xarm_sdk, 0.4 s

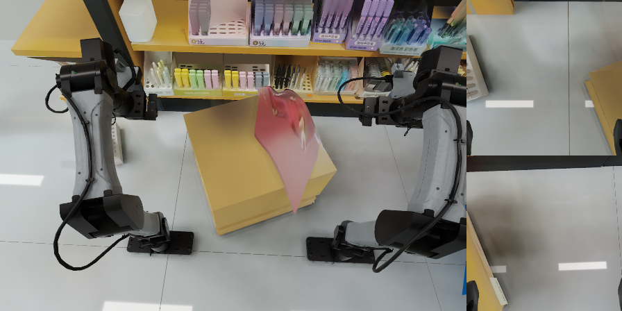R 280 -324 312, 49 -1 -87, -2 -100 0, 98. L 278 323 301, 44 0 -90, 1 -100 0, 98. Camera -166 40 857, 50 3 -87, 5 -100 0
right.set_servo_cartesian([279.8, -323.6, 311.5, 179.9, -29.2, -1.0])
right.set_gripper_position(850)
left.set_servo_cartesian([278.1, 323.4, 301.1, 179.9, -26.1, 0.6])
left.set_gripper_position(850)

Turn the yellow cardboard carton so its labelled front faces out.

right.set_servo_cartesian([277.3, -316.9, 283.2, 185.4, -21.8, -10.7])
left.set_servo_cartesian([291.0, 313.5, 280.0, 169.0, -29.6, 12.0])
